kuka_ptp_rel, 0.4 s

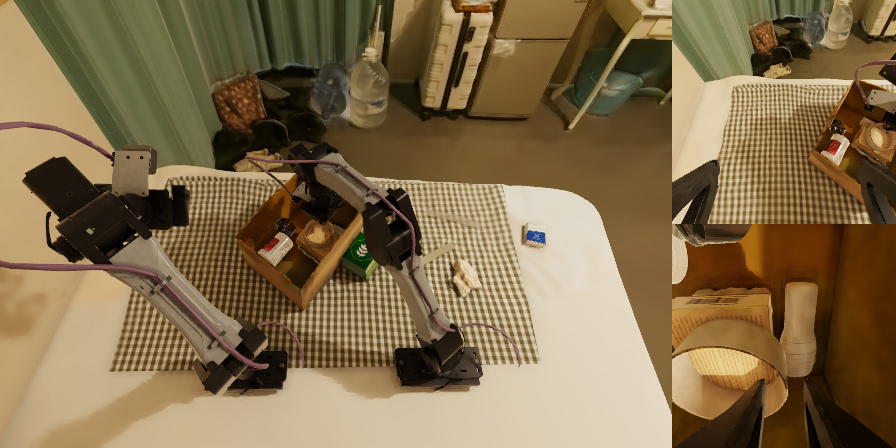R joints 37 134 125 -80 4 -18, 375 36 116, 5 -5 -100, 81 -58 7, 25. L joints 50 66 106 -87 36 37, 208 319 441, 81 3 -59, 0 -100 -6, 90. Camera -195 -4 935, 56 1 -83, -1 -100 -2

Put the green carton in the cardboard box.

R: PTP_REL {A1 -1.22, A2 -10.56, A3 -3.11, A4 0.12, A5 -1.65, A6 7.60}
R: GRIP(26.0)
